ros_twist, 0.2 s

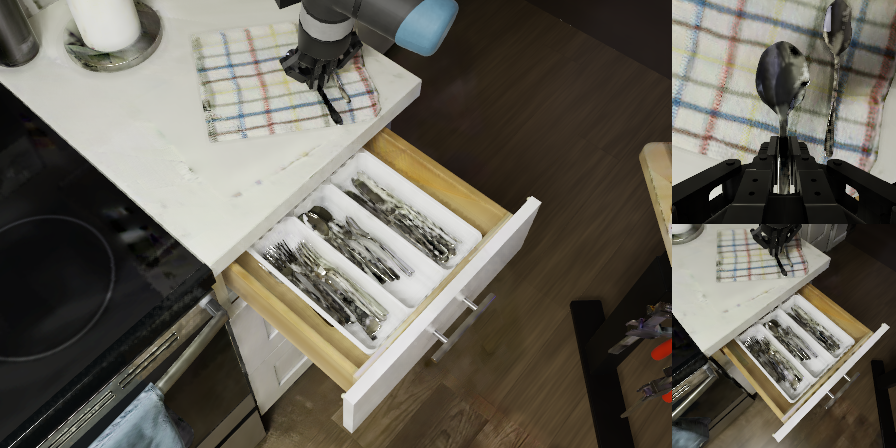R 739 -298 74, 11 -21 -97, -89 -45 0, 8. Camera 715 465 877, 0 -52 -85, -100 1 -1

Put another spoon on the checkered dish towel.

twist: {linear: {x: 0.088, y: -0.179, z: -0.028}, angular: {x: 0.01, y: 0.02, z: -0.26}}
gripper: {position: 0.000}
